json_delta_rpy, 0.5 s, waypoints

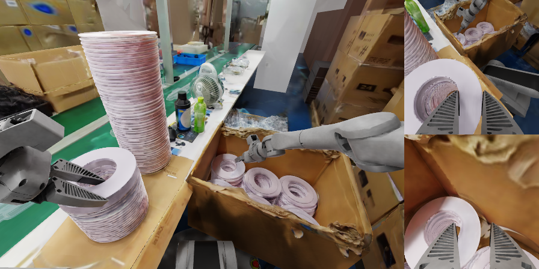R 581 -223 -150, 56 13 -82, 20 -98 -2, 75. L 115 264 206, 30 -42 -86, -85 -53 -4, 51. Base. Camera -113 26 543, 81 -1 -59, 0 -100 2

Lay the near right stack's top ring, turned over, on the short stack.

{"right": {"position": {"x": -1.0, "y": 0.5, "z": -4.3}, "rotation": {"roll": -0.1, "pitch": 0.1, "yaw": 0.0}, "grip": 0.63}, "left": {"position": {"x": -0.6, "y": -0.1, "z": -2.0}, "rotation": {"roll": 0.0, "pitch": 0.0, "yaw": -0.2}, "grip": 0.34}, "base": {"forward": -0.1, "left": 0.0, "turn_left": 0.0}}
